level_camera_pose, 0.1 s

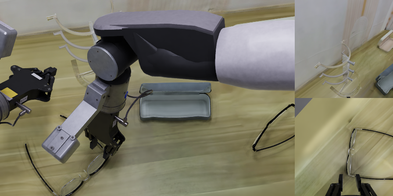R -95 769 218, -17 93 -32, -78 7 62, 27. L -186 672 341, 44 58 69, 84 1 -54, 0. Camera 850, 0 92 39, 100 0 0
R476692305483593468422507562027 L453668335544558569584501446000

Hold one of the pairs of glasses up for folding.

R476693305483593468422507562026 L453668335544558569584500446000
